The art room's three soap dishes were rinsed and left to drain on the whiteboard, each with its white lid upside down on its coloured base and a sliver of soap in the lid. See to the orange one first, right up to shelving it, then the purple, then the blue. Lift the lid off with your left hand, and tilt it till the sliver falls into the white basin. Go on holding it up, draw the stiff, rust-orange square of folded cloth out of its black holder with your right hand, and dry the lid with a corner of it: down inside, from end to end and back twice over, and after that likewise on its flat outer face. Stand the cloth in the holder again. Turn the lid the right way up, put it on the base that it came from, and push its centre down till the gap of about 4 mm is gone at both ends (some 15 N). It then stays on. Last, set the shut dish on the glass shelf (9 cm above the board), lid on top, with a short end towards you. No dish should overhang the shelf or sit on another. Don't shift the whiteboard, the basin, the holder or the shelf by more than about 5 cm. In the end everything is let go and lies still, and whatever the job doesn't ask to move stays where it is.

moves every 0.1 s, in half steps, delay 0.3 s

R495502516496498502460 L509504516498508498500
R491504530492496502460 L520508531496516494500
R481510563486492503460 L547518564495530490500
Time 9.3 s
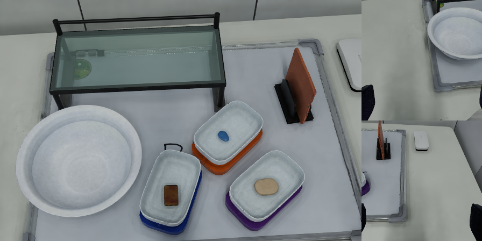C559 R583624282508553584599490496101 L425628273500561579600502498101

R472516589482490505469 L570526590491540486500
R465520606480488507481 L593532603493544488500
R460520610480488507494 L605532603495544490500
R462520610482490505500 L611534598498536492500
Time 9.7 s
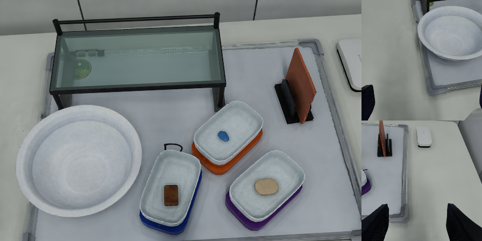C559 R581626289505560580600491500042 L431631280513564576599498485101

R461514608484492505500 L615532594500530494500
R465510608488494503500 L616534590502526498500
R465512608488494501500 L618534588504526498500
R465514606490494501500 L622530586508526496500
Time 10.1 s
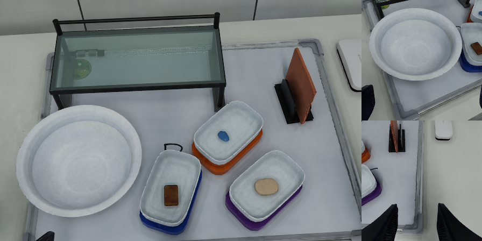C559 R574632306498572569600496507036 L448637296533567567592493462101

R465514604490494501500 L624526586510524497500
R465516600490494501500 L622526582510522495500
R461516600490494501500 L622528580510520495500
R461516594492494502500 L618526576512520495500
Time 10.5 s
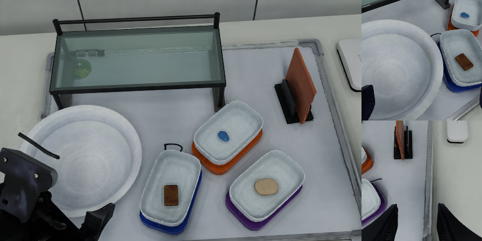C559 R569635322495578562599498510036 L467645310541567562586494449101

R461516592494496502500 L615528572512520497500
R466516584494496502500 L607526565512518497500
R466514580494496502500 L601526561510516497500
R470512573494496502500 L591522555510514497500
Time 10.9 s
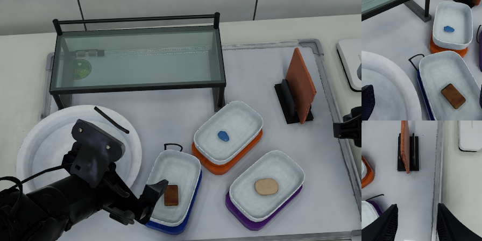C559 R564640337494583555599499513036 L485652322548565559580496440101

R471514565494496500500 L586520550510514497500
R475514553494496500500 L574518542510514497500
R478514545494498500500 L566516537508512498500
R484510533 L553512527506510498500
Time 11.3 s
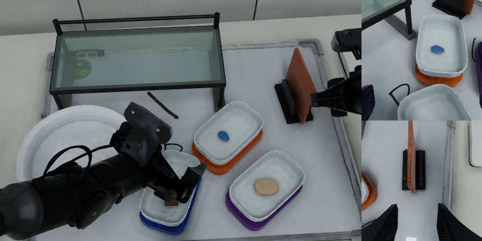C559 R559643349492585552599500514036 L499657332553562558575497434101

R487506525 L541506520504506496500
R491502514 L526502509504504496500
R496500508 L516498505
R498500504 L512496503
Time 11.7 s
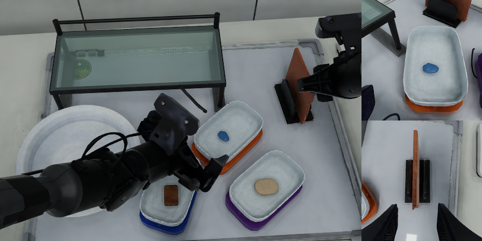C559 R557645355492586550599500515036 L507660337556561557572500430101

R498500504 L510496502
R498498504 L510496502
R498498504 L510496502
L508496500
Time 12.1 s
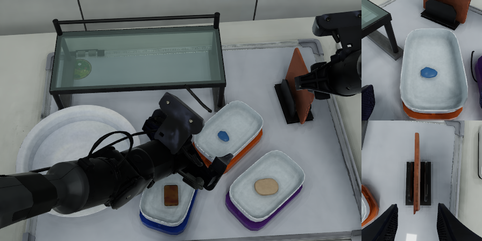C559 R556645356492586550599500515036 L508660337556560557571500430101

L504498500
hold
hold
hold
